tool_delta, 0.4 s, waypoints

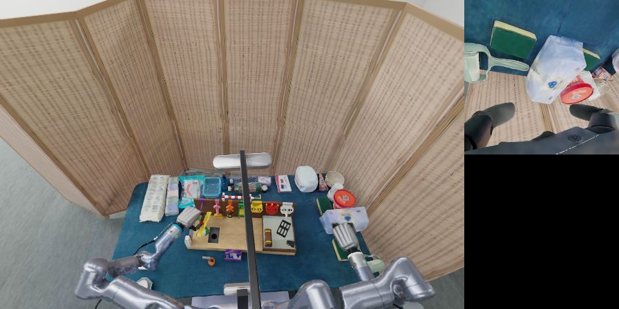R 493 1000 440, 38 82 42, -49 -21 85, 62, tips -15 88 131, -23 143 135, -28 81 85, -45 82 78, -63 85 72. L -176 1031 509, 49 87 5, 38 -27 88, 11, tips -6 95 113, 14 112 143, 16 84 79, 34 90 74, 51 88 66. Camera 1252, -2 73 69, 100 2 0

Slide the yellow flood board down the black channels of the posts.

R500500500500500500507t500500500i500500500m500500500 L546505468498480488489i500500500
